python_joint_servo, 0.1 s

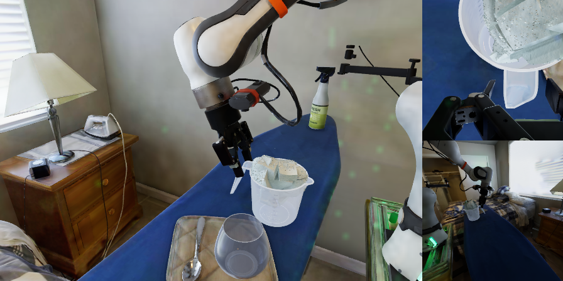R joints 51 2 -45 -132 2 109 7, 393 41 100, -43 -2 -90, 3 100 -4, 63. Camera 211 595 425, 40 -82 -41, -90 -44 1
arm.servo_j([0.885, 0.028, -0.792, -2.295, 0.040, 1.895, 0.120])
arm.gripper.move(0.063)

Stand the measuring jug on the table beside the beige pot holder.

arm.servo_j([0.884, 0.020, -0.792, -2.247, 0.034, 1.842, 0.127])
arm.gripper.move(0.062)
